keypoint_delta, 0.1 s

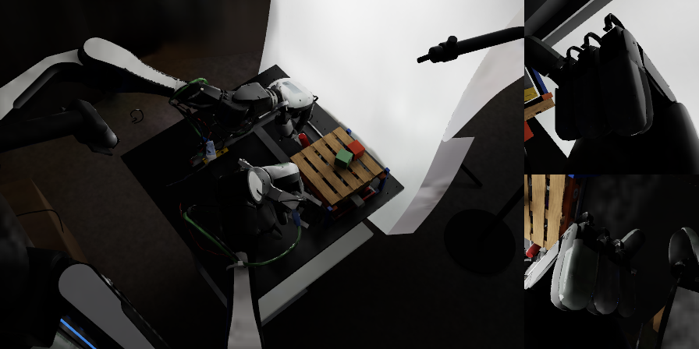R 34 979 456, -13 94 -32, -36 -35 -87, 25, tips 37 96 70, 38 46 75, 23 74 6, 39 72 -7, 54 70 -20. L 85 1098 767, 52 72 -46, 67 -1 74, 0, tips 37 -87 69, 35 -60 71, 19 -74 13, 34 -73 0, 48 -73 -14. Camera 1142, 0 86 51, 100 0 0

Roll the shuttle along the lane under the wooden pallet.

R500500500502502505498498494t500499500i500501500 L504500493500500500500500499r500500500
